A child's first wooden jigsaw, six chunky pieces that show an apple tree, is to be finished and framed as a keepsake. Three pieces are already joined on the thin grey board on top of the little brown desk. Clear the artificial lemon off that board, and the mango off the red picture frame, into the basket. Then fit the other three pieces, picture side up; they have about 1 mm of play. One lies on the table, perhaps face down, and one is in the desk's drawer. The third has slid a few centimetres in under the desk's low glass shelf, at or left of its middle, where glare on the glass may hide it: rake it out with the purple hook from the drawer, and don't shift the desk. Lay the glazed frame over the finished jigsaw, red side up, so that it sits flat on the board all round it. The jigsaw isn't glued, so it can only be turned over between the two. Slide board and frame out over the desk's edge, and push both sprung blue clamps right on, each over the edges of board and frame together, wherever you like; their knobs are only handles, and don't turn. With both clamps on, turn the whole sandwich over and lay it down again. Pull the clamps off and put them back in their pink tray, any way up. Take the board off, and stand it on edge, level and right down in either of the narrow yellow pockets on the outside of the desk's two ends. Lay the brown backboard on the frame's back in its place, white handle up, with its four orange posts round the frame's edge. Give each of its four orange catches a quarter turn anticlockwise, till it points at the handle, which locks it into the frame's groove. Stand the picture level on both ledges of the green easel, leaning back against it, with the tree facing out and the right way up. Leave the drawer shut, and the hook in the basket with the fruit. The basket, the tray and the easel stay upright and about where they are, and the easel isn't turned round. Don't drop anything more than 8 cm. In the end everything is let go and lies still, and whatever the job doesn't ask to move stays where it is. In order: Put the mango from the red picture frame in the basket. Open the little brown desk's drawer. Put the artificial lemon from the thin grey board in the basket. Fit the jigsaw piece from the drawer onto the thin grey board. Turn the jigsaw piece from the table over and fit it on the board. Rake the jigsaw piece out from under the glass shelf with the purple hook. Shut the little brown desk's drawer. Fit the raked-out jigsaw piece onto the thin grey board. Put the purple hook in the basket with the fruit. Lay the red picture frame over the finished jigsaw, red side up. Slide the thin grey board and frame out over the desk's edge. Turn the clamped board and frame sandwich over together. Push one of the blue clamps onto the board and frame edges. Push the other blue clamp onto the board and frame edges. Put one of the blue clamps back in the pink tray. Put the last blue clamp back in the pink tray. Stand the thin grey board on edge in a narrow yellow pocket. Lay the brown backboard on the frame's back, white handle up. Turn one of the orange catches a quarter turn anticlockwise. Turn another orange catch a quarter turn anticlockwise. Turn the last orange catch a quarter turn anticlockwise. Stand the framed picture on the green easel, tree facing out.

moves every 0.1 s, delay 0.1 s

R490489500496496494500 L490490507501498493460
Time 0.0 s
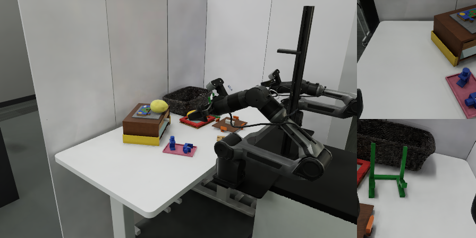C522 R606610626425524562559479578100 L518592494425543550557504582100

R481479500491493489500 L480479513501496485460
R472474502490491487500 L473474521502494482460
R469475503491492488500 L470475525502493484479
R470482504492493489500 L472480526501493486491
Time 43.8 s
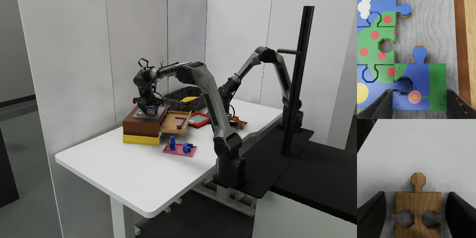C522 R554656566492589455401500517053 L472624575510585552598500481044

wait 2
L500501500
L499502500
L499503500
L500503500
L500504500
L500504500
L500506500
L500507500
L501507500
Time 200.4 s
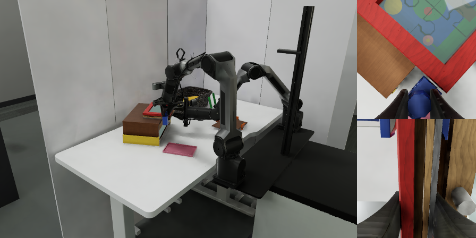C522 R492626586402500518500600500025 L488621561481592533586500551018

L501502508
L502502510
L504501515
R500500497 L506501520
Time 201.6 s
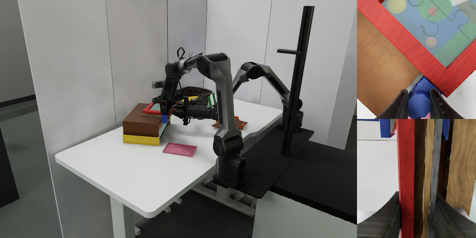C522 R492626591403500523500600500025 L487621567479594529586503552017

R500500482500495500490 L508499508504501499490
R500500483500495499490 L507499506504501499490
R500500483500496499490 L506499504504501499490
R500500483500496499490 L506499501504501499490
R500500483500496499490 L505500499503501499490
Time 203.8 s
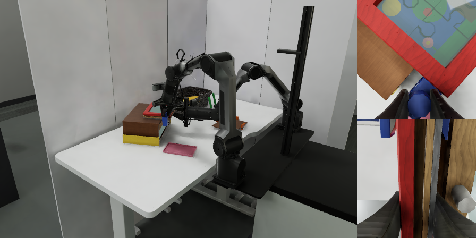C522 R492626585402500518500600500025 L488622561480593532586501551017

R500500506 L498494492503500504490
R500500506 L498495492502500504490
R500500507 L498497493
R500500507 L498500494
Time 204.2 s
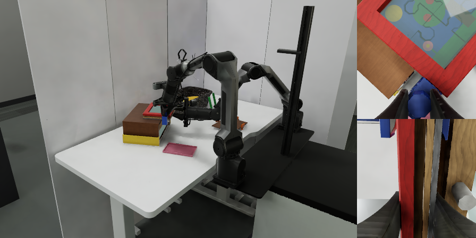C522 R492626584401500517500600500025 L488620561477590536586501551017

R500500507 L499502494
R500500506 L499502493
R500500506 L499501494
R500500506 L499501496
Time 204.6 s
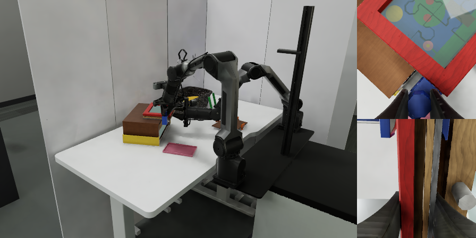C522 R492626584401500517500600500025 L488620560477590537586502551017

R500500505 L500501497
R500500503 L500501498
R500500503
R500500502
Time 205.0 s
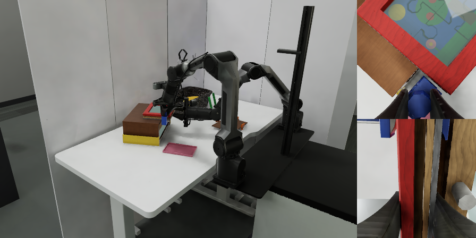C522 R492626584401500517500600500025 L487620560476590536586503551017

R500500502
R500500502
R500499502
R500500502
hold
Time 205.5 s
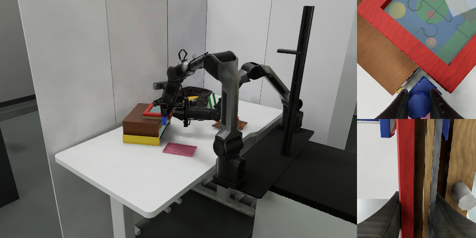C522 R492626584401500517500600500025 L487620560476590535586503551017

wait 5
L503501501
L505501503500499499490
L505502504
L505502506
L505502509
L504502512
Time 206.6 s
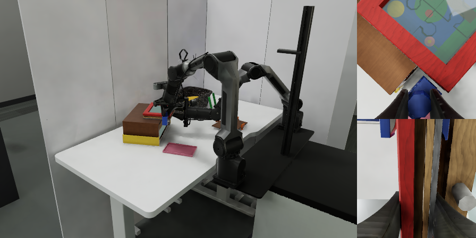C522 R492626584402500517500600500025 L488620560476591535585502552017

L505502517
L505502521
L506502523
R500500497 L507503523
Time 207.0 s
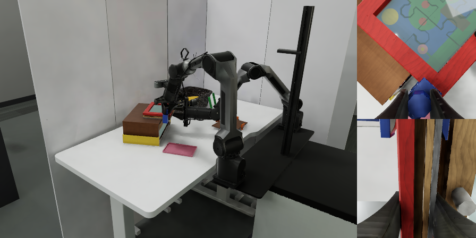C522 R492626586402500519500600500025 L489620564475590535585503552017

R500499495 L507504520
R500500494 L506504515
R500500494 L506504511
R500500494 L505505508
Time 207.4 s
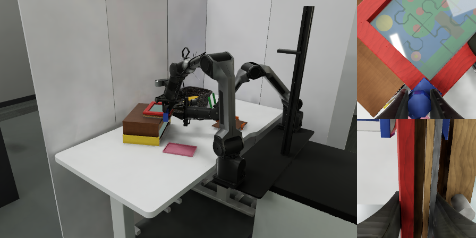C522 R492626587402500520500600500025 L489619568475591534585504552017

R500500494 L505505507
R500500494 L504504503
R500500495 L502504499
R500500495 L501504497
R500500495 L501504494
R500500495 L500504491
R500500496 L500504489
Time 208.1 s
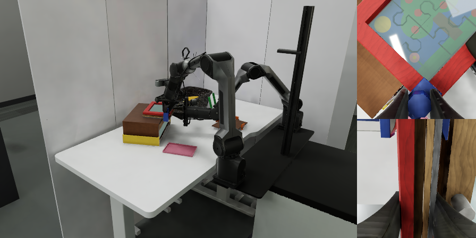C522 R492626587402500520500600500025 L489619569475590535585504552017

R500500497 L500504491
L501504494
L501504495
L500504495
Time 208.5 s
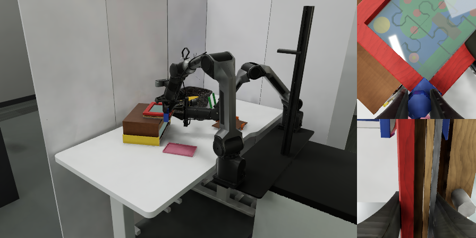C522 R492626586402500519500600500025 L489619567476590535586503552017

L500504495
L500504495
L500504496
L501504496
L501503497
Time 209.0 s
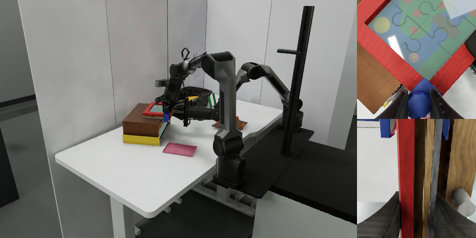C522 R492626586402500519500600500025 L489620567476590536586502552017

L500503497
L500502497
L500502498
L500502498
L500502498
L500502498
L500502498
hold
L500501499500500500521
L500501499500500500521
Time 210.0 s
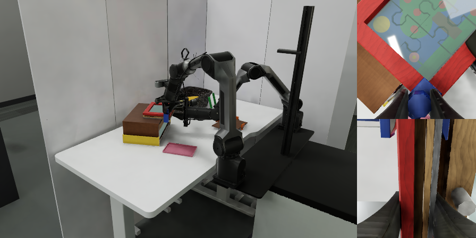C522 R492626586402500518500600500025 L489620567476590536585502552020

L500500500500500500515
L501499502
L500497503
L500497504
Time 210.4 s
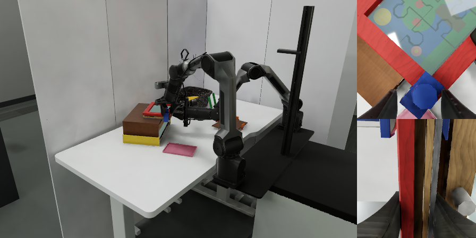C522 R492626586402500518500600500025 L489621565477591534585502552037

L500497503
L500484502
L500471501
L497471491500505499500
L495475482501511498500
L493486473502517496500
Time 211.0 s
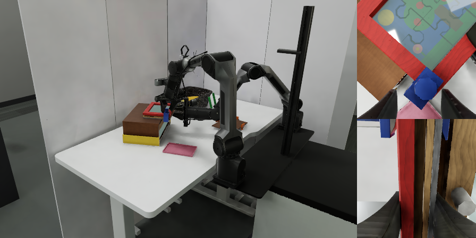C522 R492626586402500518500600500025 L489617563479592533587502550037

L493493470504520496500
L495495471507521497500
L496495474509521499500
L498493484508515500500
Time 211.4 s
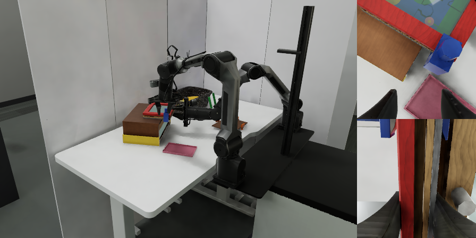C522 R492626586402500518500600500025 L487616554491592537594496534037

L497490488509513502500
L497489489510511503500
L497489489510511504500
L498490493508507503500
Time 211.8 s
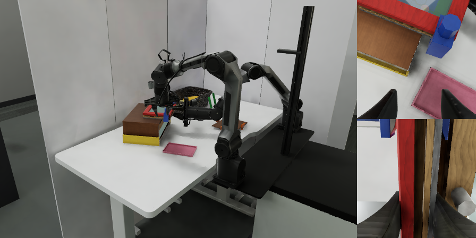C522 R492626586402500518500600500025 L485615548498588547599493516037

L498490495507506504500
L498490495507505504500
L498490495507505504500
L497490495507505504500
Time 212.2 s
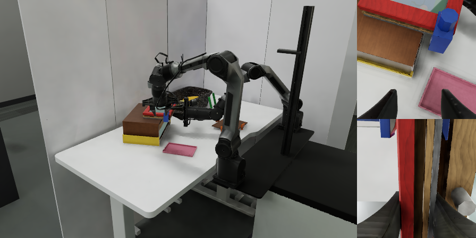C522 R492626586402500518500600500025 L484614545499585553600496509037

L497490495507505505500
L498490496506504504500
L500491498505502503500
L501492500503501502500
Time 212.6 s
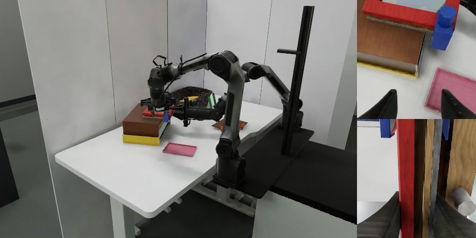C522 R492626586402500518500600500025 L483613543499582557600499503037

L501493501
L500494501
L500494501
L501494502
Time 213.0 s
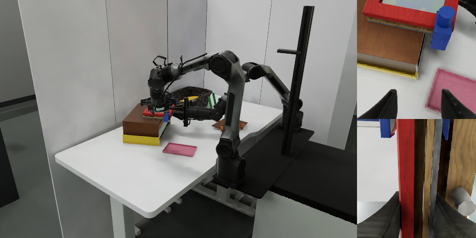C522 R492626586402500518500600500025 L483612543499581558600500502037

L501495501
L500496501
hold
hold
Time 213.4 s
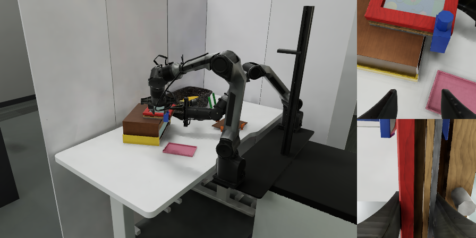C522 R492626586402500518500600500025 L483611543498581559600500503037

hold
R500487498
R499474496500500499490
R499458491
R499445487
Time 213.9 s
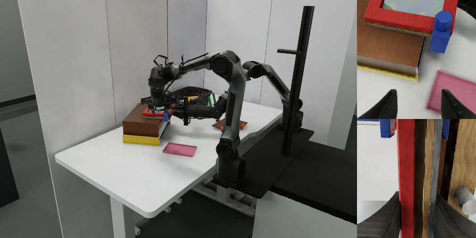C522 R492625585402502518503600502025 L483611543498581559600500503037

R499433485497501505490
R498422486496501508490
R498435493514502506490
R499453499532502503490
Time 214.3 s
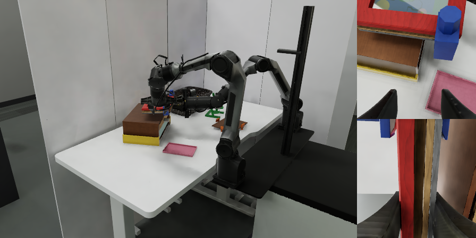C522 R491614580402509516509599503025 L483611543498581559600500503037

R500469503545503500490
R500478504550503498490
R500478504551502498490
R500477503551502498490
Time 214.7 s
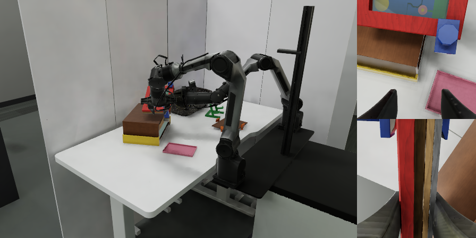C522 R491608579402507516515584553025 L483611543498581559600500503037

R500477504551502498490
R500477504552502498490
R500477504552502499490
R500478504553502498490
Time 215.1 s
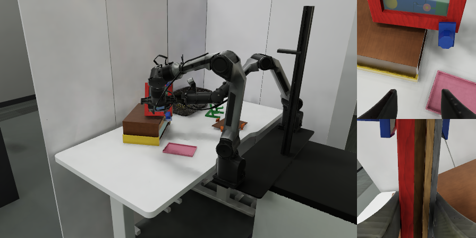C522 R491607578401507515517537591025 L483611543498581559600500503037

R500480504553502498490
R500481505553503498490
R500481505552503498490
R500481505552502498490
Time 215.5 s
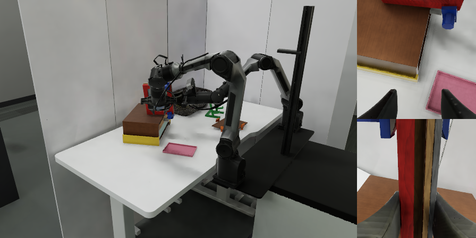C522 R491607577401507515513475596025 L483611543498581559600500503037

R500481506552502498490
R500481506552502498490
R500480506552503498490
R500480506552503498490
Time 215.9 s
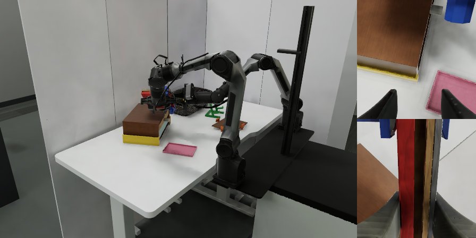C522 R491607577401507515504423563025 L483611543498581559600500503037

R500480506552503498490
R500480506552502498490
R500494507533503501490
R499509509515503504490
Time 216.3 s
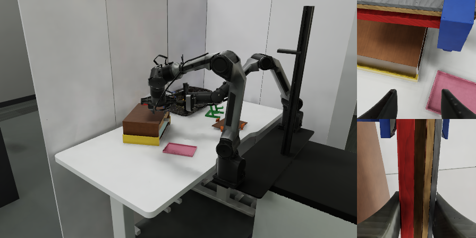C522 R491607577401507515495401513025 L483611543498581559600500503037

R499509509502503507490
R499515509498503508490
R499513508496503508490
R499507507496503509490
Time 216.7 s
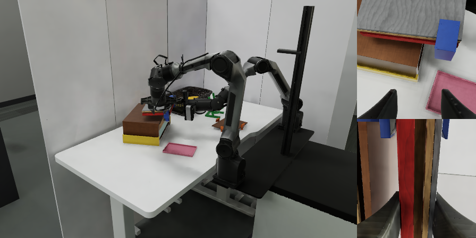C522 R491618577401508515491400496025 L483611543498581559600500503037

R499503506496503510490
R499499506495503510490
R498499506495502509490
R498497505496502507490
